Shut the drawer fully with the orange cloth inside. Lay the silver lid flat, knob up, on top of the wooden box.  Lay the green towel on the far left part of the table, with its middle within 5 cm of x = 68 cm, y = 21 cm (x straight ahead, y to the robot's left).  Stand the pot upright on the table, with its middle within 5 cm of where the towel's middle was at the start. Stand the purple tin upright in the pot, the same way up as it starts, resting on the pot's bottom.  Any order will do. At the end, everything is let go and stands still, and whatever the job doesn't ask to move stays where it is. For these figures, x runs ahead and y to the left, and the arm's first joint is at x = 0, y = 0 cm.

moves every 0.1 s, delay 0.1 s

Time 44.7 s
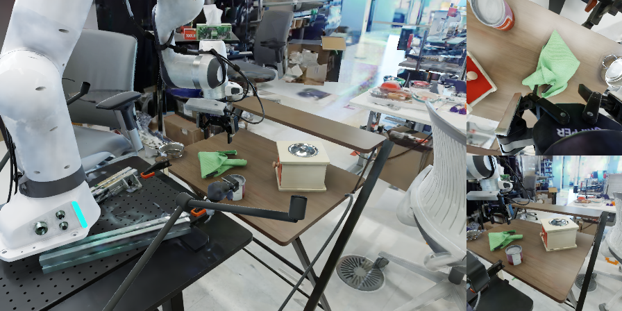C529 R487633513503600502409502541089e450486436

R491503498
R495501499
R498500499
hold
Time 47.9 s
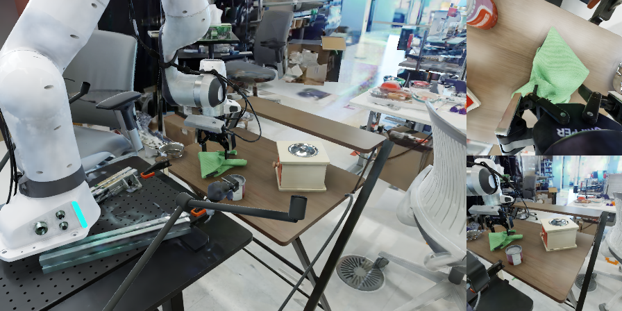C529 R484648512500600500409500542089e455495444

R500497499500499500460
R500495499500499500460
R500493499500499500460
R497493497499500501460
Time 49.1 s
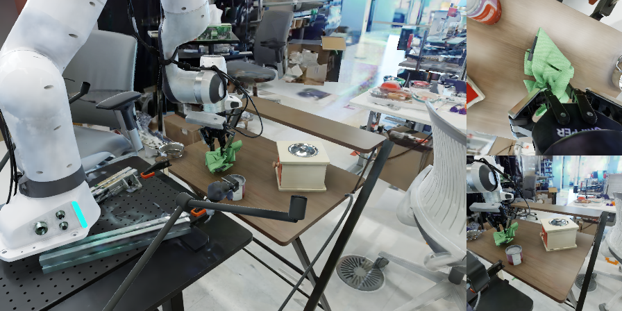C529 R486645514502600502409501542038e454493443

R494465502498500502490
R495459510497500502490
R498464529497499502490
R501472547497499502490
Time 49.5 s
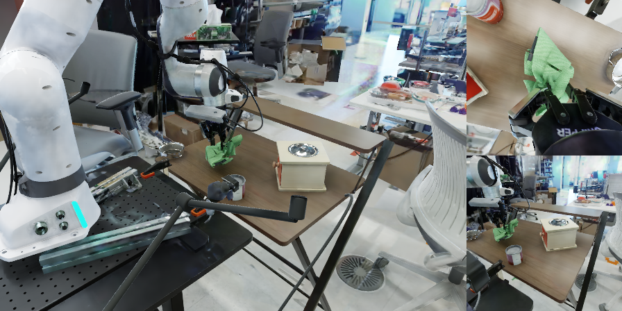C529 R486639517502600502410501543038e452491442

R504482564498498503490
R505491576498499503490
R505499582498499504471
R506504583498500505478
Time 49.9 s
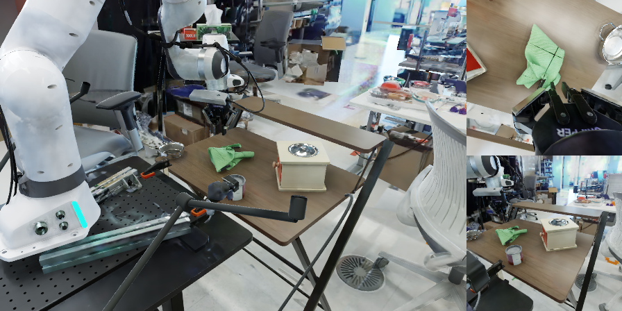C529 R489631534504600501409503542020e451494447

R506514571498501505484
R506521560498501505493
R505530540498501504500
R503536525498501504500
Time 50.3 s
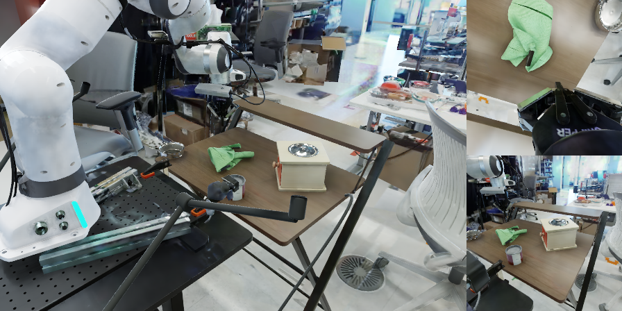C529 R490633555503600501409502542000e452507457

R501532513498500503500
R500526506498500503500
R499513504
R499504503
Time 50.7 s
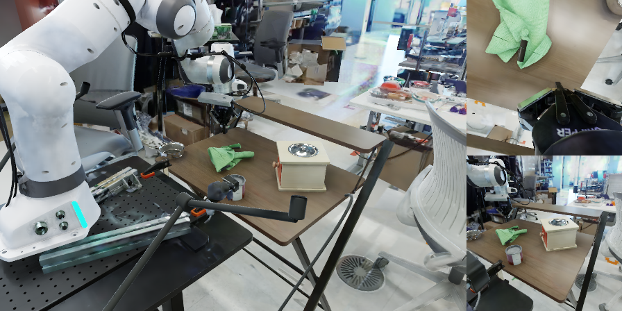C529 R491643558501600500410501543000e454517462

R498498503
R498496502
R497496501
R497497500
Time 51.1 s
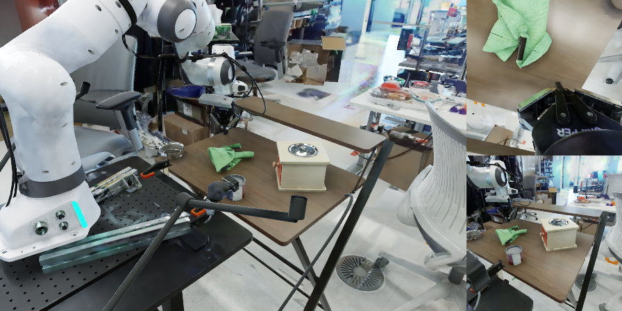C529 R492644559502600501410501543000e454518463

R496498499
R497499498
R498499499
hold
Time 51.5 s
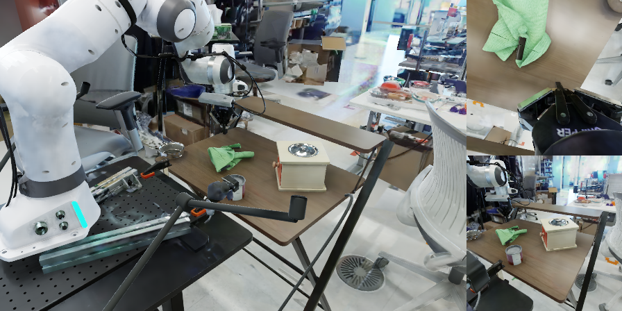C529 R491644559500600500409501542000e453518463

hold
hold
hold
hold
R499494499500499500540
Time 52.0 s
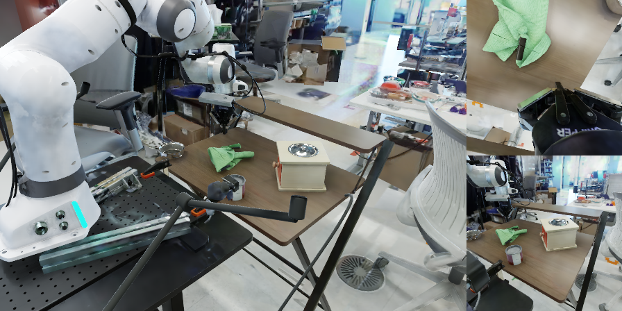C529 R491644559500600499409500542000e453518463

R499487499500499500540
R499475493500497500540
R499464486500496500540
R497464468500494500540
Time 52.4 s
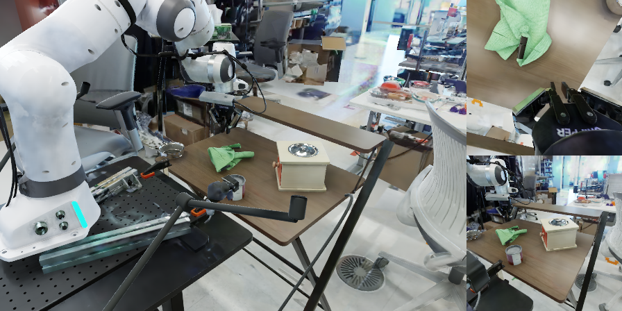C529 R491643560500600500409500541022e453518463

R495469451500493501540
R492480430500492501540
R490488419501491501538
R488493419502491501528
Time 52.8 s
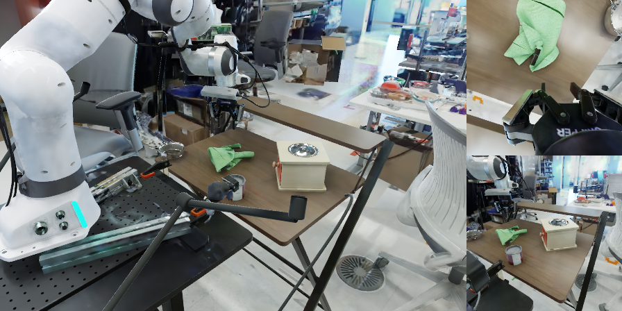C529 R494635549500600498406501534065e454508457

R485494423502491501519
R484493439502492500509
R484491454502493499500
R485490473502495499500
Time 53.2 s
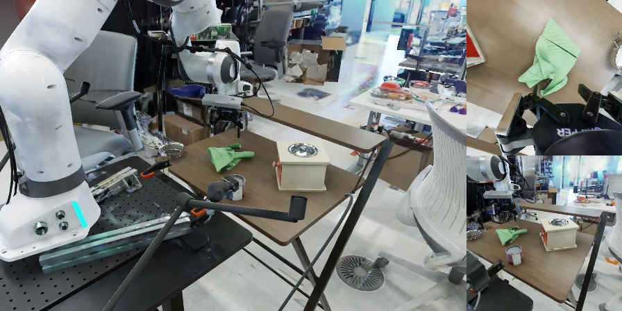C529 R494636529498600497404499528089e455498448

R487490485503497498500
R489490493503497498500
R491492496503498498500
R492492497503498498500
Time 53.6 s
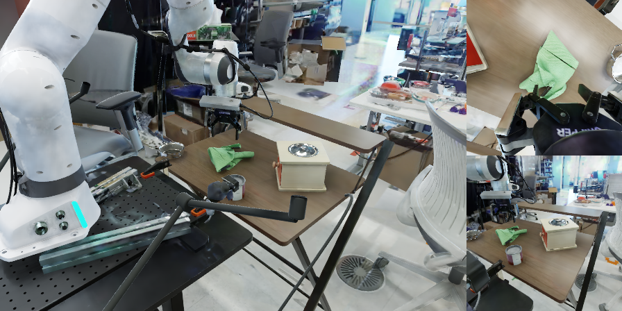C529 R492636525498600497403499526089e454495445

R493493497503498498500
R494494496
R496495496
R498497497
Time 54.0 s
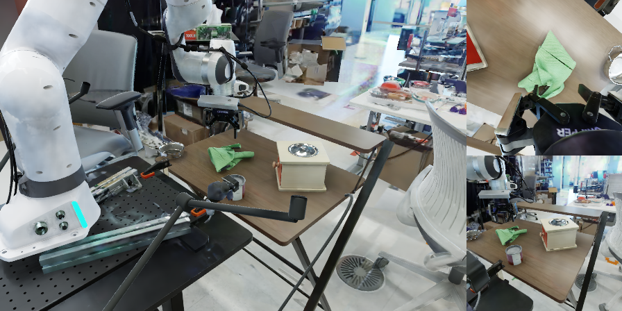C529 R491634525500600499403500524089e453493444

hold
hold
R500502502
R501502502
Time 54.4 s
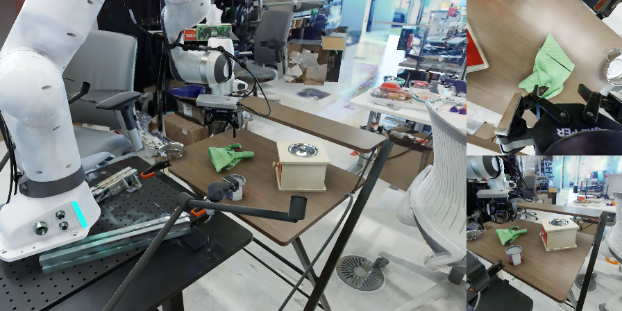C529 R490633524500600500403500524089e453492442

R501502502
R501502502
R501502502
R501502502
R501502502
R501502502
R501508501
R502513501
R502523500
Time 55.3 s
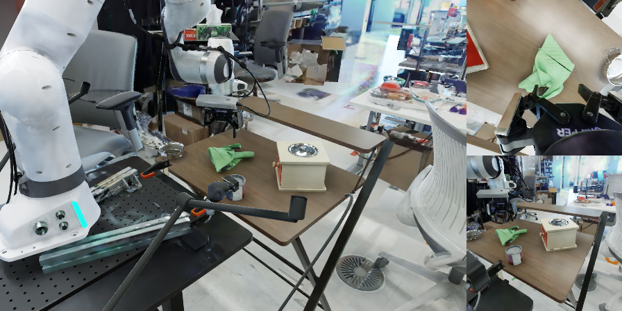C529 R490633524500600500403500524089e453492443

R503531499
R504535500
R505536501
R505530503
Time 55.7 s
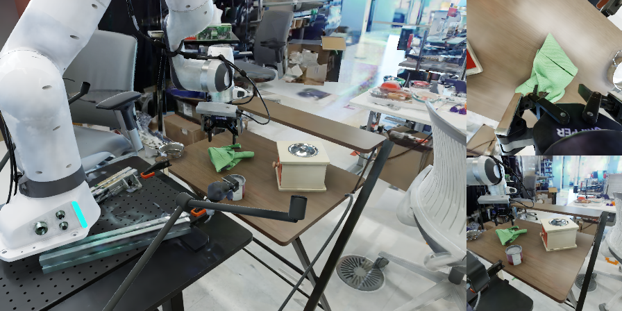C529 R490640523500600500403500524089e455495444

R505524504
R505515505
R506508504
R506504504
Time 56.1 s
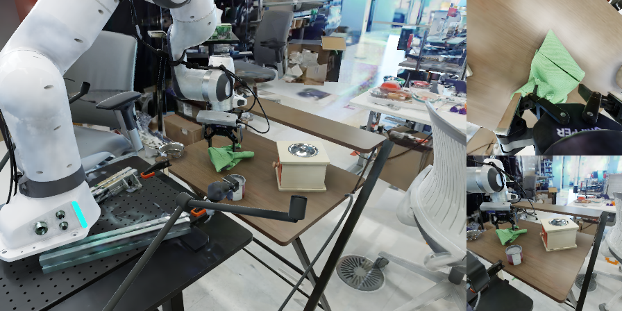C529 R489647523499600500403499524089e457500446

R506502503
R505503502
R505503501
R503503501
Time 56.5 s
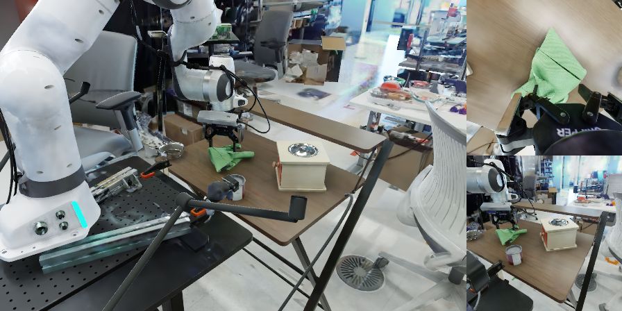C529 R490647523499600500403499524089e457500447

R502503501
R501502501
hold
hold
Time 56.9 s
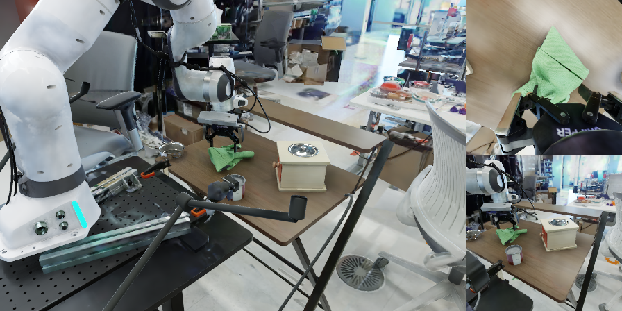C529 R491648523500600500403500524089e457501448

hold
hold
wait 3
R500497499500500501460
R500496499500500501460
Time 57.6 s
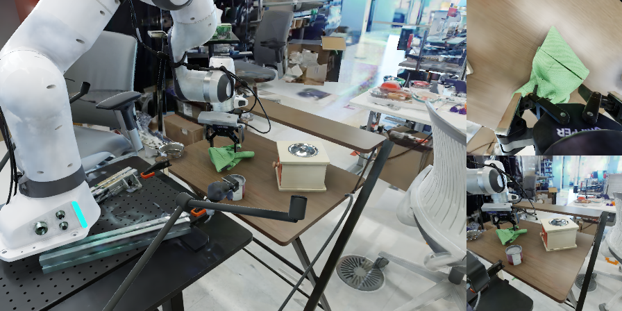C529 R491648524500600500403500524088e457501448

R500494499500500501460
R498493498500500501460
R497492497499500501460
R496495494499500502460
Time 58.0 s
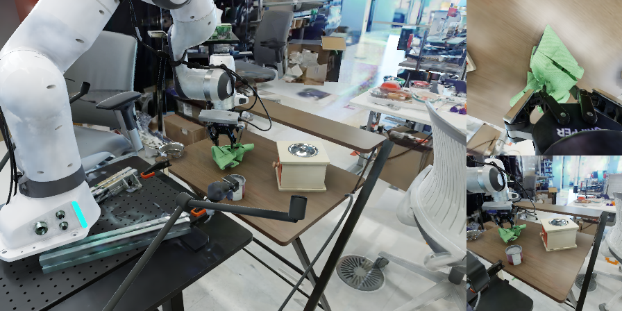C529 R492646525502600501403501524051e457500448

R494498492498500502460
R493498491498500503463
R493496491498500503463
R493494491498500503463
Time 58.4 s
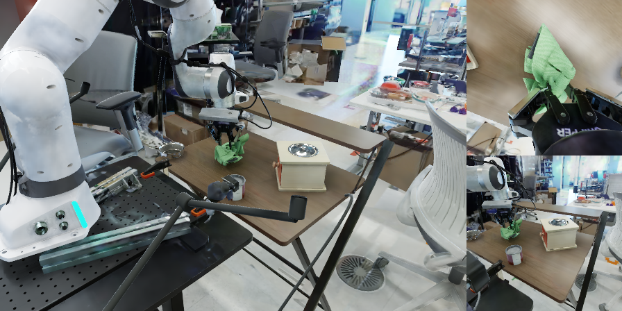C529 R492645526502600502403502524037e456500447

R493494491498500503490
R493494491498500503490
R493494491498500503490
R493494491498500503490
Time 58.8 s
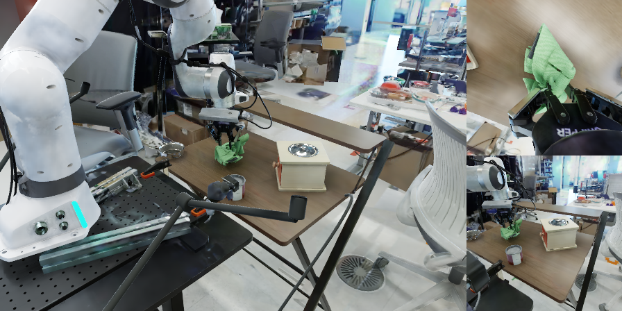C529 R492645526502600501403502524037e456500447

R494494492
R495494494
R496495496
R498496498
